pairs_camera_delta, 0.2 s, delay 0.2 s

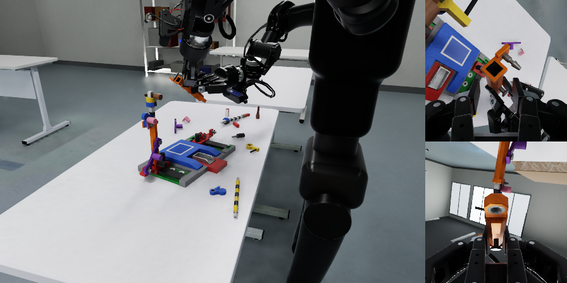R -61 -162 935, -77 35 -54, 64 45 -62, 22. L -75 -182 882, -24 42 88, -5 -91 42, 42. Camera 470, 0 -92 -40

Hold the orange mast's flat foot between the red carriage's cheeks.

R: grip=-22 | L: position x=-3 y=+5 z=+9 rotation rx=-0.1 ry=+0.0 rz=-0.1 grip=-1
